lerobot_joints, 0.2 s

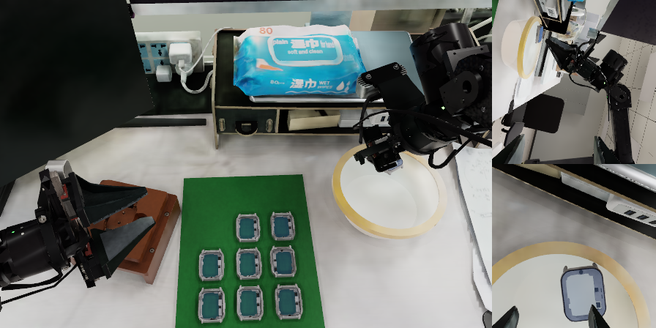R joints 10 110 89 -44 -4 -10, 453 -209 106, 38 14 -91, 36 -93 1, 46. L joints -5 81 31 40 61 -90, 322 127 184, 40 -91 -9, 22 0 98, 48. Camera 72 19 604, 59 -3 -80, -5 -100 0
{"right_j1.pos": 9.9, "right_j2.pos": 110.0, "right_j3.pos": 88.8, "right_j4.pos": -43.9, "right_j5.pos": -3.9, "right_j6.pos": -10.3, "right_grip.pos": 52, "left_j1.pos": -4.9, "left_j2.pos": 81.3, "left_j3.pos": 30.8, "left_j4.pos": 40.0, "left_j5.pos": 61.2, "left_j6.pos": -90.3, "left_grip.pos": 54}

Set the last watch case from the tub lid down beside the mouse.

{"right_j1.pos": 8.0, "right_j2.pos": 110.9, "right_j3.pos": 89.9, "right_j4.pos": -44.7, "right_j5.pos": -6.9, "right_j6.pos": -14.3, "right_grip.pos": 51, "left_j1.pos": -4.9, "left_j2.pos": 81.3, "left_j3.pos": 30.8, "left_j4.pos": 40.0, "left_j5.pos": 61.2, "left_j6.pos": -90.3, "left_grip.pos": 54}
